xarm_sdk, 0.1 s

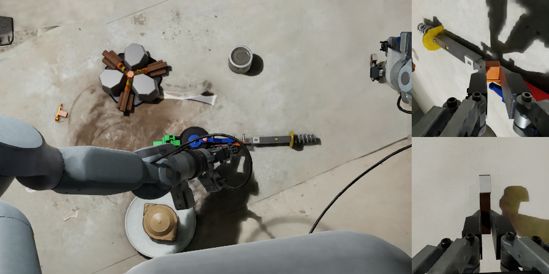R 473 -471 37, 38 -5 -92, -13 -99 0, 10. L 319 -90 31, 23 -69 -68, 6 71 -70, 15. Camera 117 19 1204, 20 -3 -98, -14 -99 0
right.set_servo_cartesian([472.8, -471.1, 37.4, 179.7, -22.6, -7.5])
right.set_gripper_position(88)
left.set_servo_cartesian([319.0, -89.5, 31.1, -134.2, 11.8, -173.0])
left.set_gripper_position(122)

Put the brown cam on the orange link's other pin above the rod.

right.set_servo_cartesian([473.8, -464.7, 69.4, 180.3, -22.7, -6.3])
right.set_gripper_position(0)
left.set_servo_cartesian([318.8, -89.6, 31.1, -134.2, 11.9, -173.1])
left.set_gripper_position(0)
